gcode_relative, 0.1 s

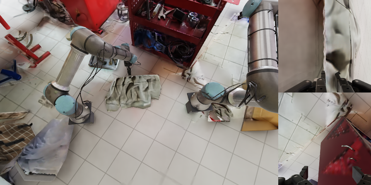R 376 -688 622, 49 1 -87, -2 100 0, 88. L 367 68 45, -79 -5 -61, -61 -3 79, 20. Camera -309 30 1194, 40 -3 -92, -10 -99 -1

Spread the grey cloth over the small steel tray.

T1 G91 G1 X0.0 Y0.0 Z0.0 A0.0 B0.0 C0.0 S87.6
T2 G91 G1 X0.0 Y0.0 Z-0.5 A0.0 B1.9 C0.0 S0.3
